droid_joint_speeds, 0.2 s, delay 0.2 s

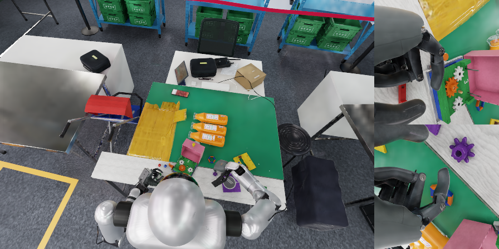R joints -38 -39 61 -81 54 21 -24, 364 -243 51, 1 2 -100, 41 91 2, 35, tips 16 99 123, 8 133 140, -4 97 79, -24 102 82, -45 98 76. L joints 13 6 -11 -90 2 -15 -17, 294 140 119, 27 -96 -9, -95 -25 -19, 17, tips 5 -108 112, -3 -125 139, -11 -95 78, -31 -98 78, -52 -94 71. Camera -85 -23 1341, 54 2 -84, 8 -100 3

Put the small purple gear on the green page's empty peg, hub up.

[-0.03, 0.17, 0.08, 0.28, 0.10, -0.15, -0.07, 0.63, 0.000, 0.000, 0.000, 0.000, 0.000, 0.000, 0.000, 0.000, 0.000, 0.000, 0.000, 0.000, 0.000, 0.000, 0.000, 0.00, 0.00, 0.00, 0.00, 0.00, 0.00, 0.00, 0.81, 0.000, 0.000, 0.000, 0.000, 0.000, 0.000, 0.000, 0.000, 0.000, 0.000, 0.000, 0.000, 0.000, 0.000, 0.000]
